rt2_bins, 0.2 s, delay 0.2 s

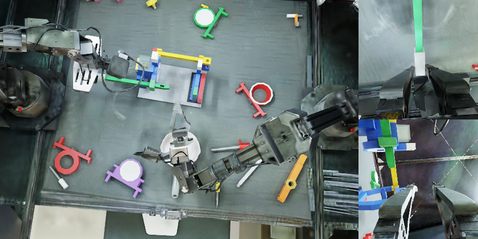R -33 10 161, 93 24 27, -27 0 96, 28. L 57 258 119, 1 1 -100, -100 10 -1, 16. Camera -272 -11 1031, 23 1 -97, 7 -100 0

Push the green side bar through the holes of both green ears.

0 128 128 128 128 128 128 142 128 124 128 128 128 128 255
